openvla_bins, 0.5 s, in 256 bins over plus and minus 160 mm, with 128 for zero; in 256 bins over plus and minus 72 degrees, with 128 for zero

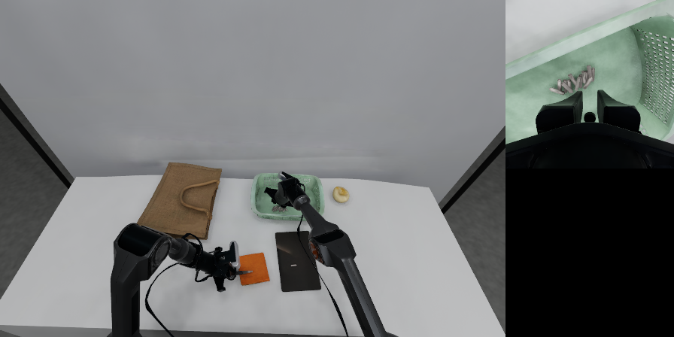R 107 142 1133, -10 37 92, -89 -45 8, 16. L -72 369 951, 53 49 69, -14 -75 65, 12. Camera 989, -2 -67 -74

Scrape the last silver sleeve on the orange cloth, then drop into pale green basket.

129 121 115 128 128 129 41 128 128 128 128 128 128 0
